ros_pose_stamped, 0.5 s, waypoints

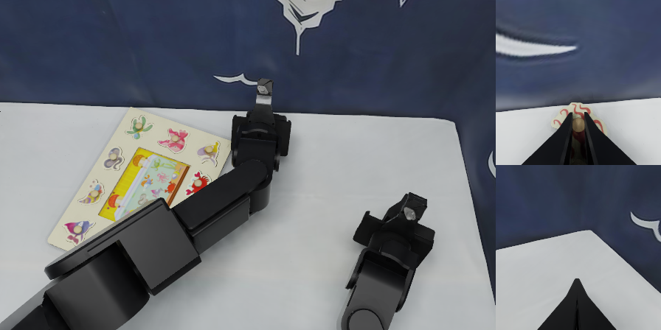R 395 -262 79, 87 -41 -26, -43 -90 1, 0. L 589 -37 17, 82 -8 -56, -9 -100 0, 12. Camera 96 -21 747, 47 1 -88, 3 -100 0
right_pose: {position: {x: 0.3954, y: -0.2618, z: 0.0789}, orientation: {x: 0.773, y: -0.172, z: 0.595, w: 0.136}}
right_gripper: {position: 0.0000}
left_pose: {position: {x: 0.5894, y: -0.0374, z: 0.0166}, orientation: {x: 0.883, y: -0.042, z: 0.467, w: 0.021}}
left_gripper: {position: 0.0116}

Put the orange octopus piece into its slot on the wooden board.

right_pose: {position: {x: 0.3954, y: -0.2607, z: 0.0789}, orientation: {x: 0.776, y: -0.170, z: 0.592, w: 0.133}}
left_pose: {position: {x: 0.5790, y: -0.0227, z: 0.0466}, orientation: {x: 0.883, y: -0.089, z: 0.459, w: 0.046}}
left_gripper: {position: 0.0000}
